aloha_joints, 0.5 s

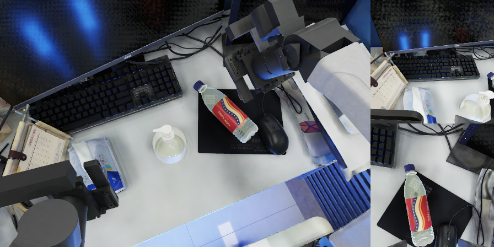R joints 6 102 99 -60 1 -4, 392 -269 186, 44 2 -90, 16 -99 5, 74. L joints -39 68 64 -27 -27 -18, 309 135 253, 88 -13 -46, -12 -99 5, 74. Camera 149 2 754, 36 -14 -92, -36 -93 0
[-0.687, 1.183, 1.111, -0.467, -0.470, -0.320, 1.00, 0.104, 1.786, 1.721, -1.050, 0.018, -0.073, 1.00]

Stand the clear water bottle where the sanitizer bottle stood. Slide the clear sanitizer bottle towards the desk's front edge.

[-0.900, 1.342, 1.007, -0.251, -0.666, -0.393, 1.00, 0.148, 2.080, 1.943, -1.201, 0.000, -0.127, 1.00]
